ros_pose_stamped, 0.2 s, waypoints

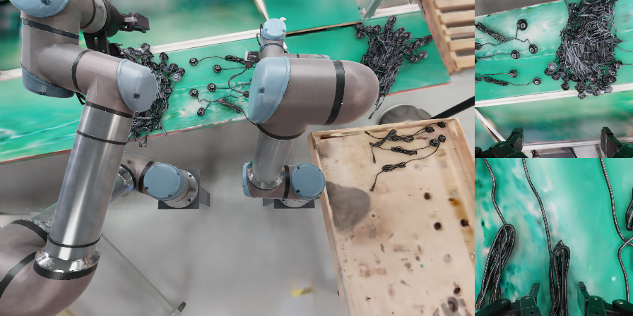R 471 -122 22, 0 0 -100, 99 -14 0, 45. L 373 287 443, 53 -1 -85, -1 100 -2, 88. Camera -108 0 986, 23 -1 -97, -1 -100 0
right_pose: {position: {x: 0.4714, y: -0.1219, z: 0.0221}, orientation: {x: 0.754, y: 0.657, z: 0.001, w: 0.000}}
right_gripper: {position: 0.0455}
left_pose: {position: {x: 0.3734, y: 0.2870, z: 0.4427}, orientation: {x: -0.007, y: 0.962, z: -0.008, w: 0.273}}
left_gripper: {position: 0.0876}

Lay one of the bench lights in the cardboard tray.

right_pose: {position: {x: 0.4718, y: -0.1214, z: 0.0219}, orientation: {x: 0.754, y: 0.657, z: 0.000, w: 0.000}}
right_gripper: {position: 0.0055}
